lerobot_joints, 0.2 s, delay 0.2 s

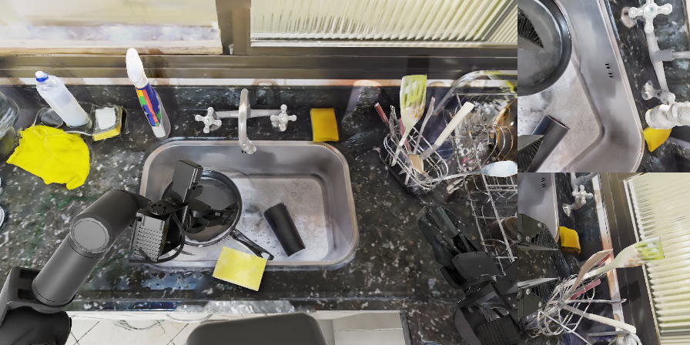R joints 44 -16 -64 -152 -69 45 14, 350 -394 342, 96 17 -24, 12 -97 -20, 35. L joints -33 41 -25 -128 120 67 68, 428 76 253, 56 -41 -72, -49 -87 12, 95. Camera 124 -2 1015, 44 -2 -90, -2 -100 1
{"right_j1.pos": 43.8, "right_j2.pos": -15.8, "right_j3.pos": -64.1, "right_j4.pos": -151.5, "right_j5.pos": -69.0, "right_j6.pos": 45.5, "right_j7.pos": 13.5, "right_grip.pos": 33, "left_j1.pos": -33.2, "left_j2.pos": 41.2, "left_j3.pos": -25.2, "left_j4.pos": -127.6, "left_j5.pos": 119.9, "left_j6.pos": 66.8, "left_j7.pos": 67.8, "left_grip.pos": 88}

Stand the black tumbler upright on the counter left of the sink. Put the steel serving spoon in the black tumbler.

{"right_j1.pos": 46.8, "right_j2.pos": -16.7, "right_j3.pos": -65.2, "right_j4.pos": -149.3, "right_j5.pos": -72.9, "right_j6.pos": 42.3, "right_j7.pos": 11.4, "right_grip.pos": 32, "left_j1.pos": -41.2, "left_j2.pos": 32.9, "left_j3.pos": -40.7, "left_j4.pos": -122.7, "left_j5.pos": 126.8, "left_j6.pos": 54.1, "left_j7.pos": 84.9, "left_grip.pos": 89}
